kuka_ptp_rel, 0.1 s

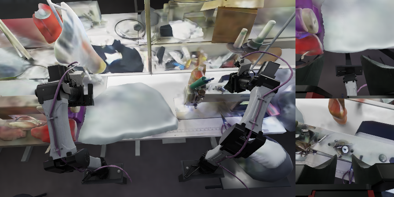R joints -36 93 101 -61 -38 -38, 360 -430 282, 75 22 -63, 27 -96 -2, 36. L joints 11 86 111 -87 6 10, 275 325 313, 49 -1 -87, -1 -100 1, 87. Camera -108 10 932, 54 0 -84, -4 -100 -3

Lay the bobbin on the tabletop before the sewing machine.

R: PTP_REL {A1 0.73, A2 0.19, A3 -1.22, A4 1.47, A5 0.62, A6 0.70}
R: GRIP(34.4)
